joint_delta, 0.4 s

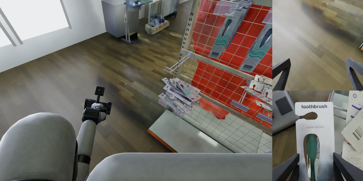R joints 44 83 56 -72 29 -18 -97, 315 -593 852, 21 46 -86, 90 -44 -2, 46. L joints 18 16 2 -114 -3 45 -3, 538 271 693, 74 11 -66, -3 -98 -21, 89. Torso joints 707. Base. Camera 62 60 1305, 69 0 -72, 1 -100 0

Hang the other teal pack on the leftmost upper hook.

R508491517477494544508495 B500500500
